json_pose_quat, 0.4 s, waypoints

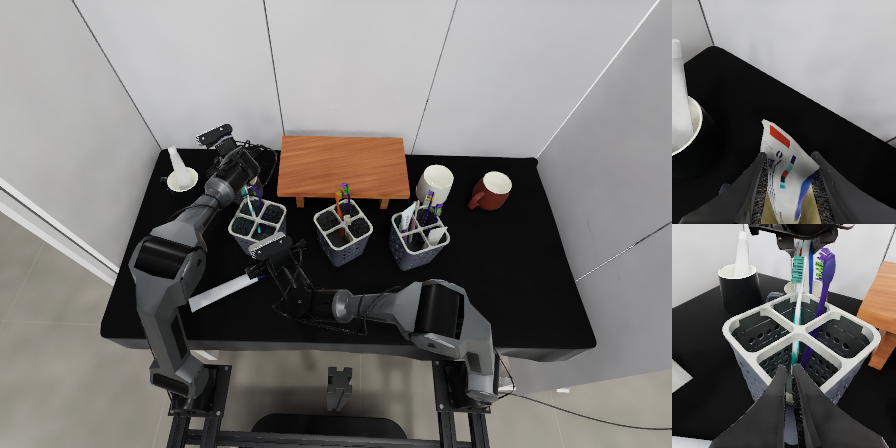R 289 155 142, 81 49 -32, 52 -86 0, 3. L 522 265 156, 66 34 -67, 54 -84 10, 30. Camera -95 10 883, 50 -2 -87, -1 -100 2
{"right": {"position": [0.289, 0.155, 0.142], "rotation": [0.157, -0.784, -0.217, -0.560], "gripper": 0.003}, "left": {"position": [0.522, 0.265, 0.156], "rotation": [0.070, -0.870, -0.276, -0.402], "gripper": 0.030}}

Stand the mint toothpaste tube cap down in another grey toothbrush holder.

{"right": {"position": [0.289, 0.151, 0.134], "rotation": [0.150, -0.792, -0.213, -0.552]}, "left": {"position": [0.523, 0.266, 0.151], "rotation": [0.073, -0.870, -0.279, -0.400], "gripper": 0.000}}
